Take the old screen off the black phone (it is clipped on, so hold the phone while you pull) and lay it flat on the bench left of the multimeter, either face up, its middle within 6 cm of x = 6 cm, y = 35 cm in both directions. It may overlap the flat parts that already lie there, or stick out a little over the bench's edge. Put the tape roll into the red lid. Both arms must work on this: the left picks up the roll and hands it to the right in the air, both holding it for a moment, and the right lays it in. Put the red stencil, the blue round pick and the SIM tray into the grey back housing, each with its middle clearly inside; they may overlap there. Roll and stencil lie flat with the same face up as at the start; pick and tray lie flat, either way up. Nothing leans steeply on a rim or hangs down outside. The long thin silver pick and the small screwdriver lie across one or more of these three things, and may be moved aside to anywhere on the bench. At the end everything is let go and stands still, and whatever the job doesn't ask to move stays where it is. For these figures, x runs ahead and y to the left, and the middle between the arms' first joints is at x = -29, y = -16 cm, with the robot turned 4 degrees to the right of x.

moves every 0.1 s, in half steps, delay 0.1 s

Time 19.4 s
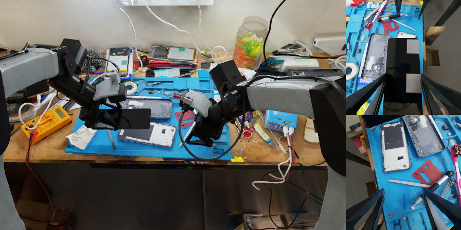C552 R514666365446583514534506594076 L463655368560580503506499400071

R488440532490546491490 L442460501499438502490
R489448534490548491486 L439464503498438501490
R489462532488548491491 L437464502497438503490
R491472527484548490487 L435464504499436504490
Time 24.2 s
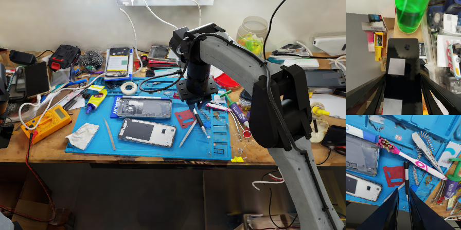C552 R517663383499600505596500529021 L372666356446584497492498600071

R502504499 L481518493496490514490
R501504498 L481512493496492514490
R501504498 L481510493496494514490
R501504498 L481510493496496514490
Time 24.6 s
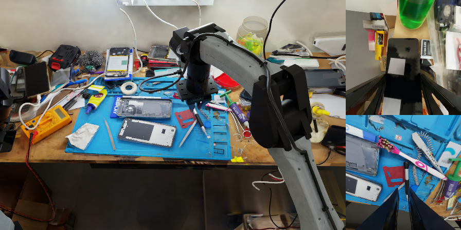C552 R517663383499600505596500529021 L372670355446584496489498599071

R501504498 L481510493496496514490
R502504499 L481510493496496514490
R502504499 L481504493496496514490
L481498493496496514490
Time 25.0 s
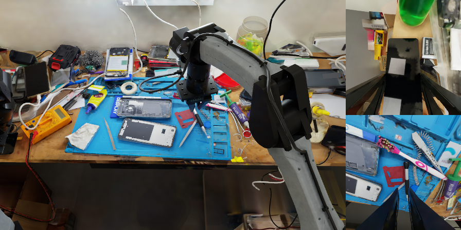C552 R517664383499600504596500529021 L372673355446584496489498599071

L481496493496496514490
L481496493495496513490
L483496494495496513490
L483496494496496514490
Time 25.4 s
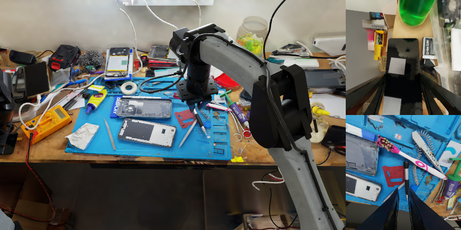C552 R517664382499600504596500529021 L371673355445583495488498599071

L485494496497498512490
L488492497498498508490
L493496496
L496498499
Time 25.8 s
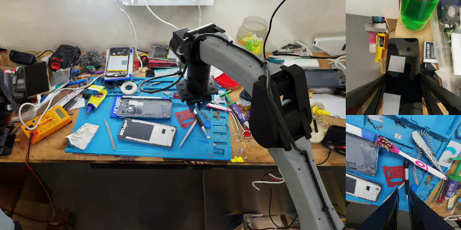C552 R517664382499600504596500529021 L370673355441581494487499599071

hold
hold
hold
hold
R513504483496498499506 L499498502500500500521
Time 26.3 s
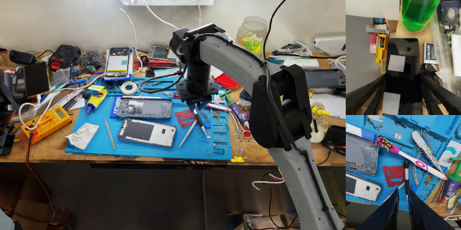C552 R517664382499600504596500529021 L370673354441580493487499599071

R524506463492496498506 L499498502500500500521
R526504465494496498506 L499500502500500500514
R517488482503496503500
R506486502509498506500 L501480504
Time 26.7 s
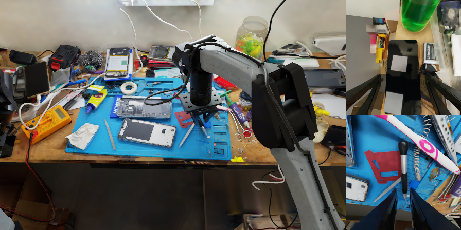C552 R521671375504600495595498531028 L370673354441580493487499599091

R502494507509500506500 L500462506
R499502510507500506500 L499434512
R497502510507500506500 L496410515508500502500
R497496512507500506500 L496410515512500503500
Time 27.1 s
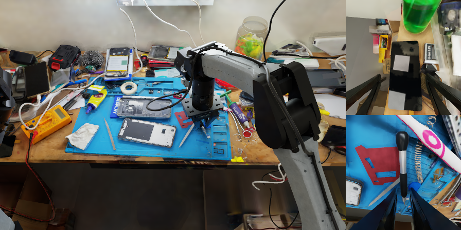C552 R522674374503600496595498532029 L370668353442581488487505599091

R497490510507500506500 L495398517515500504500
R497490510505500505500 L499394512514500504500
R497490510505500503500 L499388510512500503500
R497490510505502503500 L497406512514500504500
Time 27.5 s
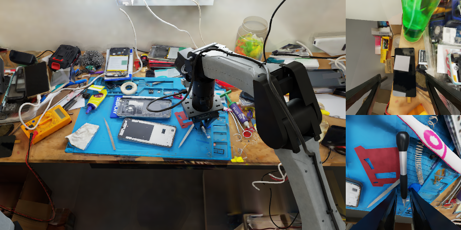C552 R522674374503600497595498532029 L370655354442581489487505599091

R497490510505502503500 L505406514514502502500
R497490510505502503500 L514404510511502499500
R497490510505502503500 L519394515513502499500
R500490506 L546414531518502488500
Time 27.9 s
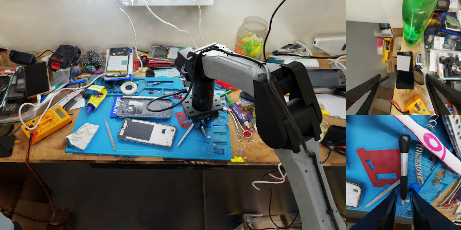C552 R521674375502600498595499532029 L370643355443581488487505599091

R499490504 L571444537519502476500
R499490502 L584470541517502467500
R499492502 L592490543514500462500
R499492502 L596506544510500461500
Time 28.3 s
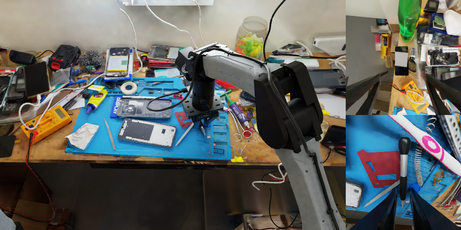C552 R522674375502600498595499531029 L379635359449586493489502599091

R499492502 L600512545511500459500
R499494502 L578508535509500467500
L578506533509498467500
L584504534507500465500
